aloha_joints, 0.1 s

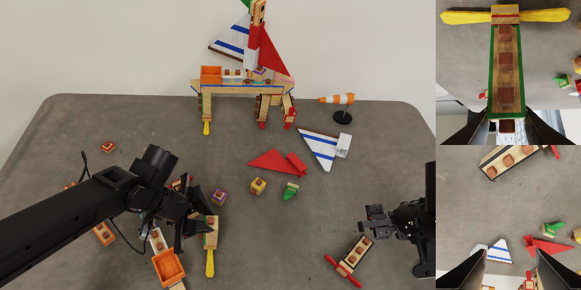R joints -6 63 61 -56 -5 167, 277 -321 183, 48 2 -88, -12 99 -4, 44. L joints -30 93 67 -35 36 -128, 279 25 137, 2 -70 -72, 100 1 3, 31. Camera 6 11 716, 65 0 -76, 2 -100 1
[-0.518, 1.622, 1.165, -0.614, 0.629, -2.242, 0.35, -0.110, 1.108, 1.061, -0.985, -0.083, 2.915, 0.50]

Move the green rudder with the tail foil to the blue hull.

[-0.517, 1.628, 1.165, -0.624, 0.651, -2.245, 0.00, -0.110, 1.108, 1.061, -0.984, -0.083, 2.915, 0.51]
